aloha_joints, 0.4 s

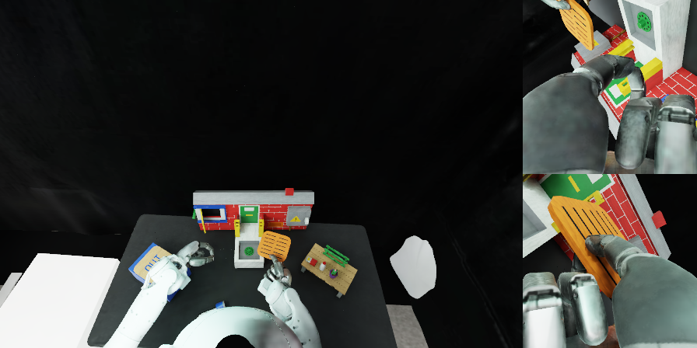R joints 2 -14 66 118 -52 -59 -32, 453 -98 156, 87 50 1, -11 18 98, 5, tips -45 -85 193, -44 -97 192, -26 -72 102, -8 -80 92, 10 -88 83. L joints 9 -39 77 114 -86 16 -33, 439 139 172, 14 -80 -59, 87 38 -31, 0, tips -37 93 184, -39 99 185, -23 77 100, -6 82 91, 13 89 80. Camera -47 -36 1183, 68 -1 -73, 2 -100 3
[0.161, -0.677, 1.351, 1.998, -1.503, 0.276, -0.570, 0.00, -0.037, 0.093, 0.184, -0.039, 0.099, 0.185, -0.023, 0.077, 0.100, -0.006, 0.082, 0.091, 0.013, 0.089, 0.080, 0.038, -0.250, 1.144, 2.054, -0.914, -1.036, -0.553, 0.05, -0.045, -0.085, 0.193, -0.044, -0.097, 0.192, -0.026, -0.072, 0.102, -0.008, -0.080, 0.092, 0.010, -0.088, 0.083]

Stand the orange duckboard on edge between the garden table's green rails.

[0.479, -1.010, 0.987, 1.867, -0.940, -0.262, -0.691, 0.00, -0.037, 0.093, 0.184, -0.039, 0.099, 0.185, -0.023, 0.077, 0.100, -0.006, 0.082, 0.090, 0.013, 0.089, 0.080, -0.083, -0.415, 1.401, 2.236, -1.045, -0.922, -0.676, 0.00, -0.045, -0.085, 0.193, -0.044, -0.096, 0.192, -0.026, -0.072, 0.102, -0.008, -0.080, 0.092, 0.010, -0.088, 0.083]
